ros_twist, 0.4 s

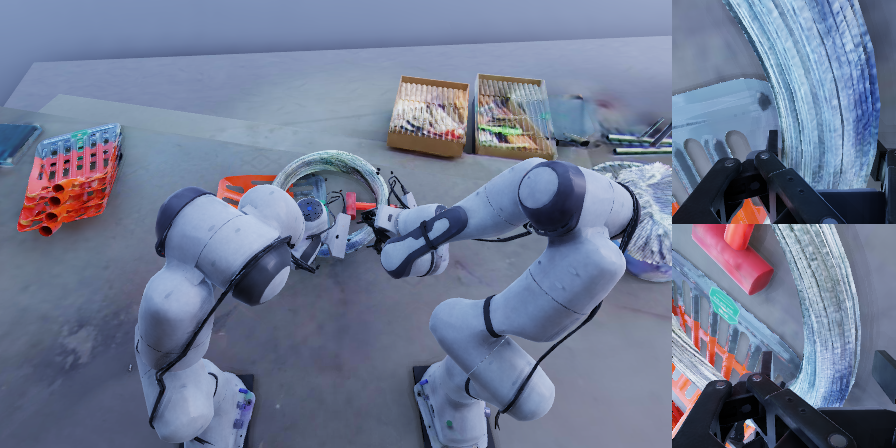R 457 -115 81, 40 51 -76, -72 -34 -60, 77. L 443 47 24, 25 2 -97, -95 22 -24, 63. Camera -188 -17 1093, 56 -1 -83, -4 -100 -2

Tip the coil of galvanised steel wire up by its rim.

right_twist: {linear: {x: 0.000, y: 0.000, z: 0.000}, angular: {x: 0.00, y: 0.00, z: 0.00}}
right_gripper: {position: 0.077}
left_twist: {linear: {x: 0.000, y: 0.001, z: 0.062}, angular: {x: 0.01, y: 0.04, z: 0.00}}
left_gripper: {position: 0.022}
